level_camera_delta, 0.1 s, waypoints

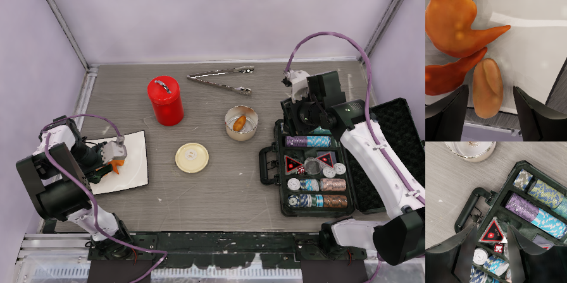R 203 727 475, -31 75 58, 88 0 47, 35. L -412 907 413, 23 97 7, 31 0 -95, 51. Camera 943, -3 86 50, 100 3 0

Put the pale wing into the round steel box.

R500500500500500500501 L501503497500498500501
